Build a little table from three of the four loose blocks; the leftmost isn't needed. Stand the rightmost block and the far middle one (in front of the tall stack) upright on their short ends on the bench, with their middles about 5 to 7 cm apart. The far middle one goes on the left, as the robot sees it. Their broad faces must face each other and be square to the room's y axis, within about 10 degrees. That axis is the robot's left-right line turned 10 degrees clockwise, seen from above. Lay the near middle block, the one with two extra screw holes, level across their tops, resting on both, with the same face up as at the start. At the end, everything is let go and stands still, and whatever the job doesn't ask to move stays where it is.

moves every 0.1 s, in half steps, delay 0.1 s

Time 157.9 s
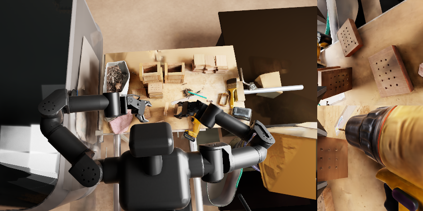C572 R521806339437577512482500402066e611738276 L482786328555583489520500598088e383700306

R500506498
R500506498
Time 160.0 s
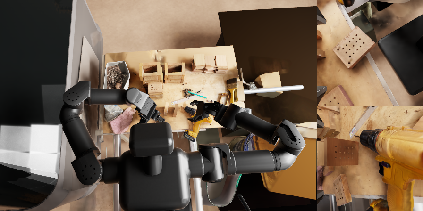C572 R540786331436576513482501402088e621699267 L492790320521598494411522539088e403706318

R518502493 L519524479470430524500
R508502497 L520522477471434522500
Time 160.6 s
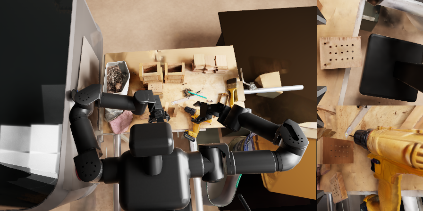C572 R543786329437577513481501402088e621694267 L496797316508597477404502473088e410716320

L506518494
L502508496
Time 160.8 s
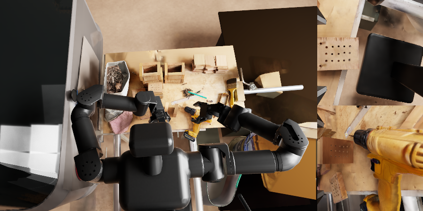C572 R543786329437577513481501402088e621694267 L497799315508597476404500471088e412717320

hold
hold
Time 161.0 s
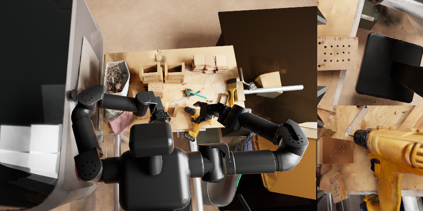C572 R543786329437577513481501402088e621694267 L497800315508597476404500470088e412718320

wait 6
L504512498
L506524496
L505548490
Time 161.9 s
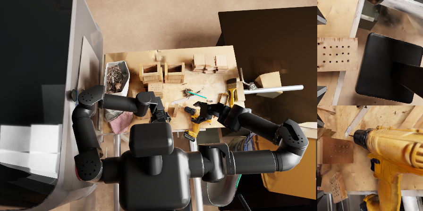C572 R543786329437577513481501402088e621694267 L498801315508597476405500470088e413719320

L505564486
L503562484
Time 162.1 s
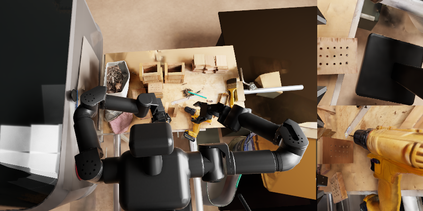C572 R543786329437577513481501402088e621694267 L498806315508597476405501470088e414722320

L503554484
L501536490e503534490
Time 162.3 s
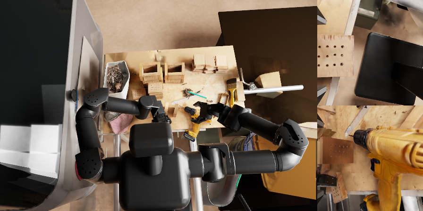C572 R543786329437577513481501402088e621694267 L499812313508597476405500470088e415725319

L501524490e499528490
L502510494
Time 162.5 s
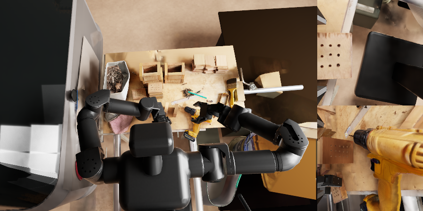C572 R543786329437577513481501402088e621694267 L499815312507597476404500470088e416728319

hold
hold
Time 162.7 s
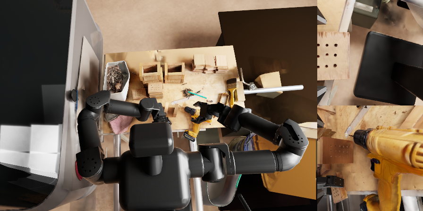C572 R543786329437577513481501402088e621694267 L499816312507597476405500470088e416729318

hold
L498500502500500500460
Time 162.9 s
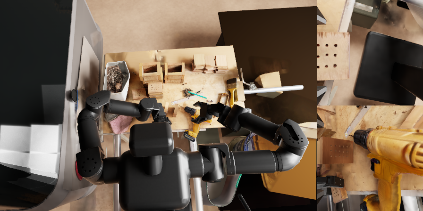C572 R543786329437577513481501402088e621694267 L499816312508597475405500470088e416729318

L498500502500500500460
L500500500500500500460
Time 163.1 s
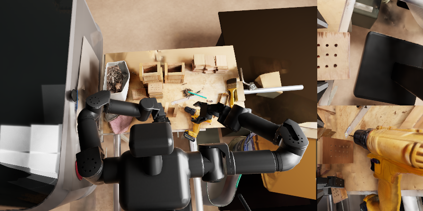C572 R543786329437577513481501402088e621694267 L499816312508597475404500470079e416729318

L500500500500500500460
L500500500500500500460
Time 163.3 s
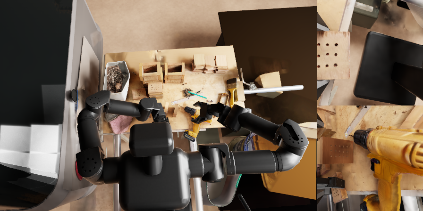C572 R543786329437577513481501402088e621694267 L499816312508597475405500470068e416729318

L500500500500500500460
L500484500
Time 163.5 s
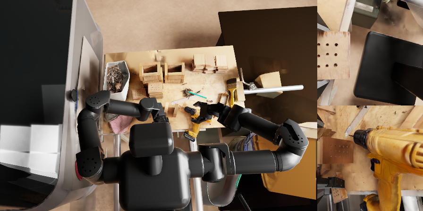C572 R543786329437577513481501402088e621694267 L499816312508597475405500470068e416729318

L500468500
L502426506
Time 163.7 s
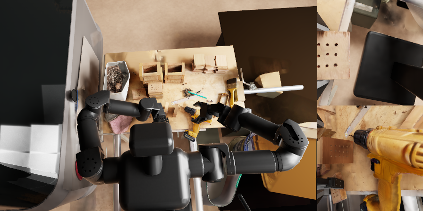C572 R543786329437577513481501402088e621694267 L499815312507597475404500470068e415728318

L505394510
L518384535504476498490
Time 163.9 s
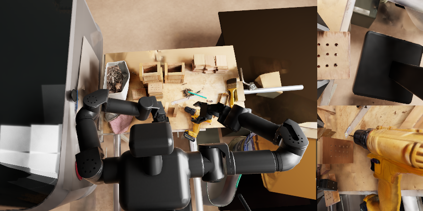C572 R543786329437577513481501402088e621694267 L499807311507596474405499470068e414725319

L528390552504452500490e494478504
L537424566504432502490e512502503
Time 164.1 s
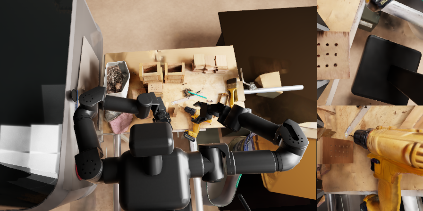C572 R543786329437577513481501402088e621694267 L501796316510597477409499459068e413721320

L545456565502422500490
L548484563502420500490
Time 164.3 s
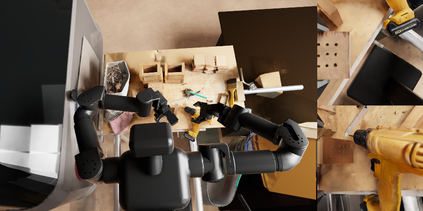C572 R543786329437577513481501402088e621694267 L504789323514597482423499436068e415722320

L549496567502418502490
L544508555500428502490
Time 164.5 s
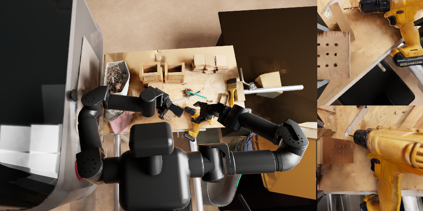C572 R543786329437577513481501402088e621694267 L508788331518598488446500416068e420724320

L541516543500438500490
L528522524498462500490
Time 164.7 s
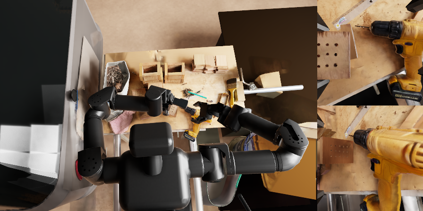C572 R543786329437577513481501402088e621694267 L511789338520598494469501405068e427728320

L521524511498484498490
L508518505
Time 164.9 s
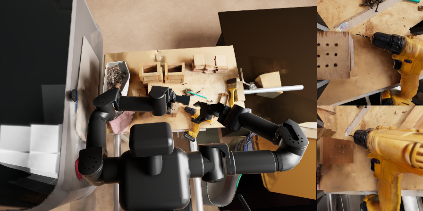C572 R543786329437577513481501402088e621694267 L514791340521598496479500402068e431731319

L504512500
L502508498
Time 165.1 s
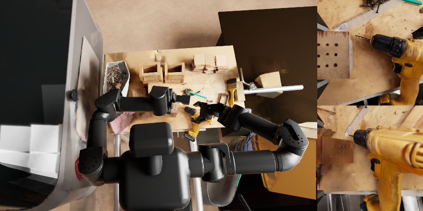C572 R543786329437577513481501402088e621694267 L514793340521598496481500402068e432733319

L500508500
L500506500
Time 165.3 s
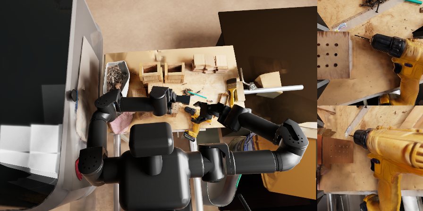C572 R543786329437577513481501402088e621694267 L514793340521598496481500402068e432733318

L498506500
L500506500
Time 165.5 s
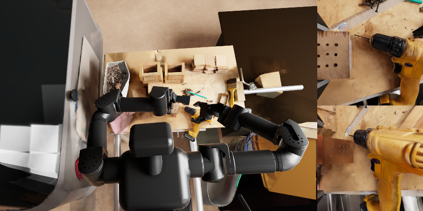C572 R543786329437577513481501402088e621694267 L514794340521598496481500402068e432734318

L500504500
hold
